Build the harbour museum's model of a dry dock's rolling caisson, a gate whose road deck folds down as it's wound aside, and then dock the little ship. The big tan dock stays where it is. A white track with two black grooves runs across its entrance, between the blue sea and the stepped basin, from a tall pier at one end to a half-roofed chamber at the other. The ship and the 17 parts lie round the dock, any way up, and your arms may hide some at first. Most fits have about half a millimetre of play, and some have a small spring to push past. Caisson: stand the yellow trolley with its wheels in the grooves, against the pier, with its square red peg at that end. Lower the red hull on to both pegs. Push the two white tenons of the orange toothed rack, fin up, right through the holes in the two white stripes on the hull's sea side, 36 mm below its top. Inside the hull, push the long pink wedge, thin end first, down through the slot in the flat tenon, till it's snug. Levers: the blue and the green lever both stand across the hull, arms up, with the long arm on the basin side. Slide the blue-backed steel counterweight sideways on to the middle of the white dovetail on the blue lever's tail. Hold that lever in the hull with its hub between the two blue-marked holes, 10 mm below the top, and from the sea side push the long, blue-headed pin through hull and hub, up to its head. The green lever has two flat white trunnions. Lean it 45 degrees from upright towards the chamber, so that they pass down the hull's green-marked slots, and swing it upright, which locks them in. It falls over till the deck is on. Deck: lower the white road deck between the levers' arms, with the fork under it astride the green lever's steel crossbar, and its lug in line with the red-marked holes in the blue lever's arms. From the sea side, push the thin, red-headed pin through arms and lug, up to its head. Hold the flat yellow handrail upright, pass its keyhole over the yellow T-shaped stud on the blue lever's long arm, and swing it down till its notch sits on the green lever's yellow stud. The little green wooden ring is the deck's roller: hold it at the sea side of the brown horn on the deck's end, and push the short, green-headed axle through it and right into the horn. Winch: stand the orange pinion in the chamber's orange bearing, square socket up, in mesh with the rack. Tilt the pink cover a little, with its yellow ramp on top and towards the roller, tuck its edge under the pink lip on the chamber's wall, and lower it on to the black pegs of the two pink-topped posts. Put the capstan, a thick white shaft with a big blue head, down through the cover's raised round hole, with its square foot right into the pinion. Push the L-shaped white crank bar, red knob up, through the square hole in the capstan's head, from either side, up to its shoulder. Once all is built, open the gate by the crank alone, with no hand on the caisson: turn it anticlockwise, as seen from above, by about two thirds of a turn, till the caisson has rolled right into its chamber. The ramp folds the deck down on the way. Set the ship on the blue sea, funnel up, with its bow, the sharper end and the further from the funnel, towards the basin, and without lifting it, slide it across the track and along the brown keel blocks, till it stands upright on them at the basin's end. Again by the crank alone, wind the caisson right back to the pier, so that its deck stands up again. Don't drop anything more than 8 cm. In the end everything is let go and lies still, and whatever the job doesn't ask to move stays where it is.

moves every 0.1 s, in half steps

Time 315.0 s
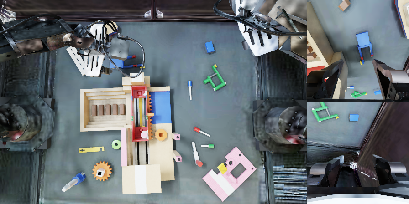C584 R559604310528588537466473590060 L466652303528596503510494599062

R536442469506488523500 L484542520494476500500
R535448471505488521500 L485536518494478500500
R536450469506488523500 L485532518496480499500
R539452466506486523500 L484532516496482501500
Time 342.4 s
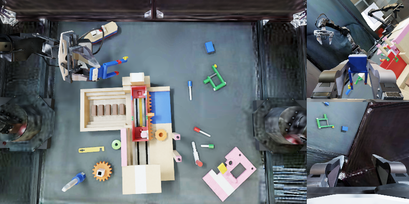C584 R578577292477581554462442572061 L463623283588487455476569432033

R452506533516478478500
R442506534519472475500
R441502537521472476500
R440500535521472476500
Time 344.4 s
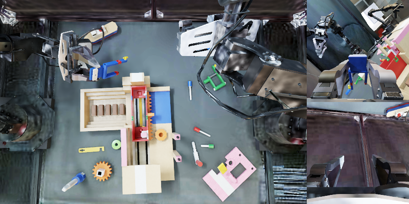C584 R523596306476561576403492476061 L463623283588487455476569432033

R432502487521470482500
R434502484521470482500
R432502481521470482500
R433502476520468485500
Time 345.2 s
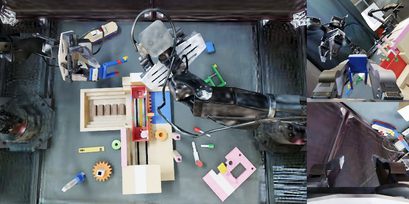C584 R501608299464553577423530444061 L463623283588487455476569432033

R438506466520468485500
R437508462520468485500
R438508460521470487500
R439510457521470487500
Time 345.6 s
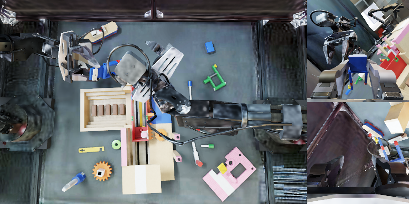C584 R491615294457550575441547435061 L463623283588487455476569432033

R440510455519468487500
R445508455519470487500
R449504456518472490500
R454502458516474490500
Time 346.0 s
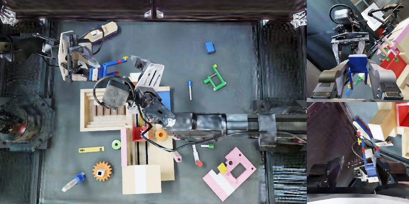C584 R483623287450548572461562431061 L463623283588487455476569432033

R460498463513476494500
R473488475508486499500
R473484482505490503500
R473484488506490504500
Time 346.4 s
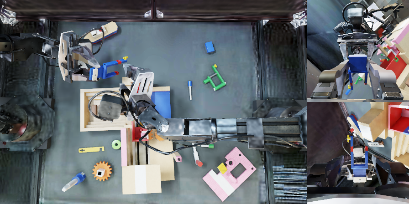C584 R478628283446548569472568432061 L463623283588487455476569432033

R473482490506490504500
R478476497503494508500
R482472502501498508500
R484470508499500509500
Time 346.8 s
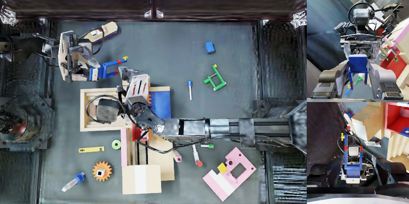C584 R475631282444548568477569432061 L463623283588487455476569432033

R485470511499502511500
R487468511499502511500
R489468512499502511500
R487466513499502511500
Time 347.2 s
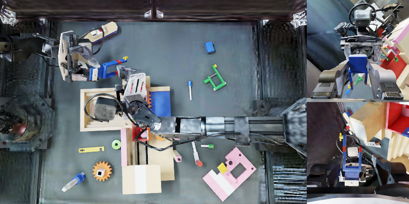C584 R474632284444548568477570432061 L463623283588487455476569432033

R489464510499502511500
R494462506499502511500
R495460504499502511500
R494460502499502511500
R494460502499502511500
R496460501499502511500
R496462501499502511500
R496462501499502511500
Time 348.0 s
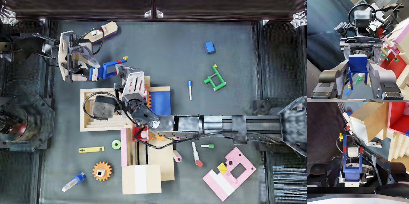C584 R473632285444548568477570432061 L463623283588487455476569432033

R496462501499502509500
R496462501499502509500
R496462501499502511500
R499462503499502511500
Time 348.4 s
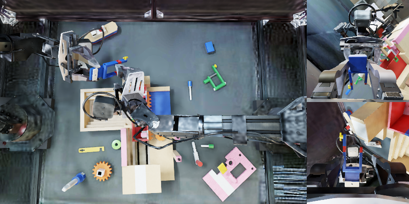C584 R473632285444548568477570432061 L463623283588487455476569432033

R498462501497502511500
R499462503497502511500
R499462503497502511500
R499462503499504509500
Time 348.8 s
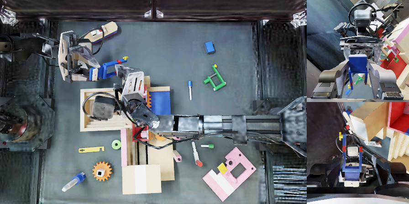C584 R473632285443548567477570432061 L463623283588487455476569432033

R499462503499504509500
R499458503499502511500
R496454501498502513500
R497456503497502511500
R499456503497502511500
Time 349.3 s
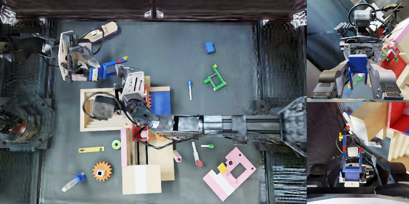C584 R473632285444548567477569432061 L463623283588487455476569432033

R499456503498502513500
R498454501500502513500
R499454503500502513500
R499458503499502511500
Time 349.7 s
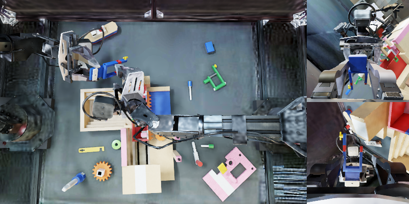C584 R473632285443547567477570432061 L463623283588487455476569432033

R499456503499504511500
R500458500497504511500
R498458501497502511500
R498458501499502511500
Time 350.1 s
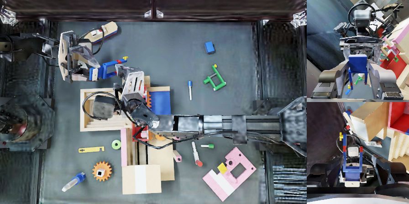C584 R473632285444547568477570432061 L463623283588487455476569432033

R498456501499502511500
R498458501499502511500
R499458503499502511500
R498458501499502511500
R498458501499502511500
R498458501499502511500
R498458501499502511500
R498458501499502511500
R498458501499502511500
R498458501499502511500
R498458501499502511500
R498458501499502511500
R498460501499502511500
R498460501497502511500
R498458501497502511500
R498460501499502509500
R498460501499502511500
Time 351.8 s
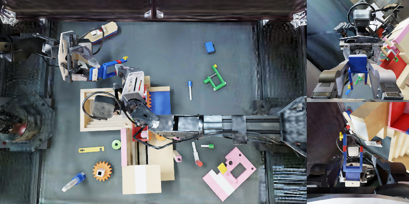C584 R473632285444547568476569432061 L463623283588487455476569432033

R499458503499502511500
R498460501499502511500
R500462500499502509500
R500460500499502509500
R497462499499502509500
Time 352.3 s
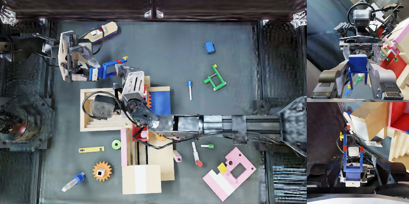C584 R473632285444547568476569432061 L463623283588487455476569432033

R498462501499500509500
R498460501499500509500
R498462501499500509500
R500462500499502509500
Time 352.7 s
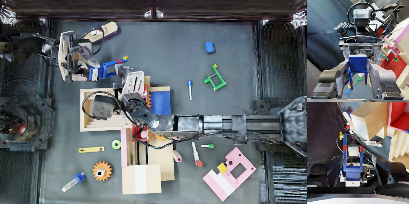C584 R473632285444548568476569432061 L463623283588487455476569432033

R500464500499502509500
R500470500501502508500
R501468502501502508500
R501468502499502509500
R500468500499502509500
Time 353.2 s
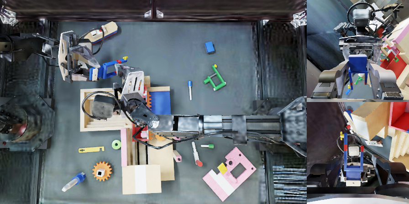C584 R473632285444547568476569432061 L463623283588487455476569432033

R499468498499500509500
R499468498498500507500
R500470500498502507500
R500470500498502507500
R500468500501500508500
R500468500501500508500
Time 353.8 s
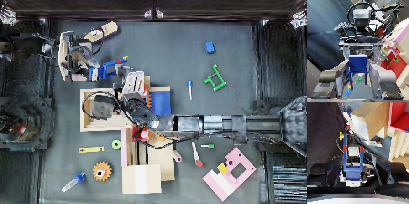C584 R473632285444547568476569432061 L463623283588487455476569432033

R500468500499502509500
R500472500498502507500
R500470500498502507500
R501468502499502509500
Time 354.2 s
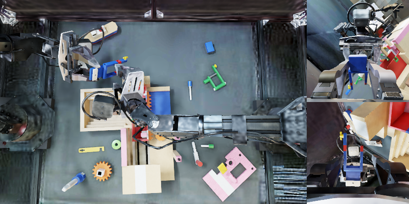C584 R473632285444547568476569432061 L463623283588487455476569432033

R500468500499500509500
R500468500499500509500
R500470500498502507500
R503470501500502506500
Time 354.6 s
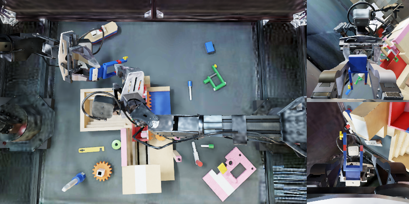C584 R472632285443547567476569432061 L463623283588487455476569432033

R503468501500502506500
R501468502500502506500
R500468500499502509500
R501464502499502509500
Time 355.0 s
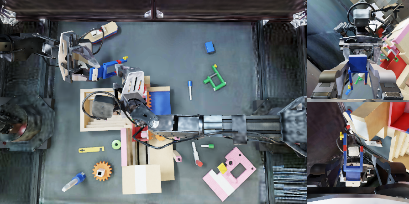C584 R473632285444548568476569432061 L463623283588487455476569432033

R500460500499502511500
R500462500499500509500
R500462500499502509500
R500462500499502509500
R501462502501502508500
R500462500499500509500
R501460502499500509500
R500462500499500509500
R500460500501502510500
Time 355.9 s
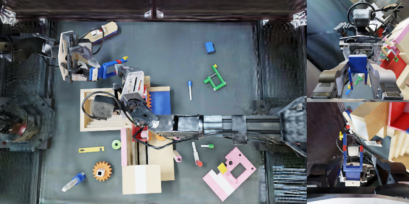C584 R472632285444547568476569432061 L463623283588487455476569432033

R501460502501502510500
R500464500499502509500
R500464500499502509500
R501464502499502509500
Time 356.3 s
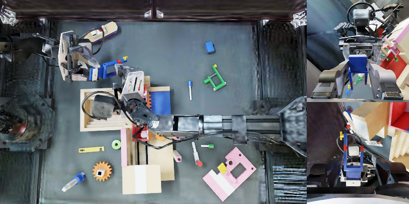C584 R473632285444547568476569432061 L463623283588487455476569432033

R500462500499500509500
R501464502499502509500
R500462500499502509500
R502464499499502509500
R501464502499502509500
R500464500501500508500
R500464500499500509500
R500462500499502509500
R502464499499502509500
R503464501499502509500
R500462500499500509500
R501462502499502509500
R500466500501502508500
R502470499500502506500
R501472502500500506500
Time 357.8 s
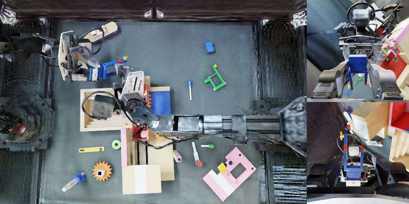C584 R473632285444547568476569432061 L463623283588487455476569432033

R499470498498500507500
R501468502498502507500
R502470499500502506500
R500468500501502508500
R498466501501500508500
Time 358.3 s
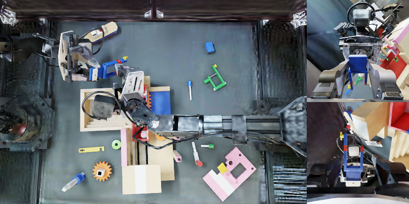C584 R473632285444547568476569432061 L463623283588487455476569432033

R500470500499500509500
R499470498498500507500
R500470500498502507500
R503470501498502507500
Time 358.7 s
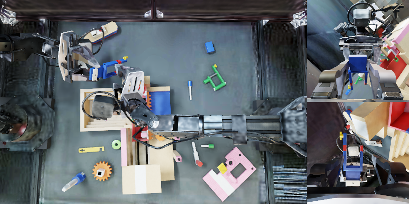C584 R473632285444548568476569432061 L463623283588487455476569432033

R500468500499502509500
R500468500501502508500
R501468502501502508500
R501468502499502509500
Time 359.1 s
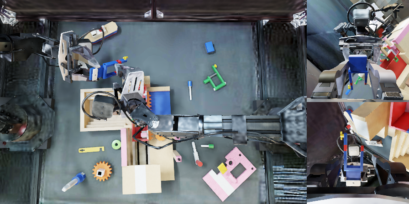C584 R473632285444547568476569432061 L463623283588487455476569432033

R500470500498502507500
R499470498498500507500
R500470500498500507500
R500468500499500509500
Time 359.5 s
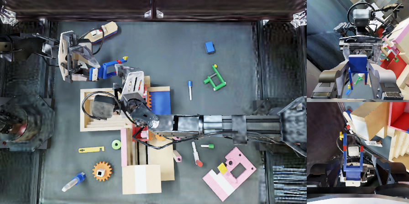C584 R473632285444547568476569432061 L463623283588487455476569432033

R500468500499502509500
R501468502501502508500
R501468504501502508500
R500478500499502504500
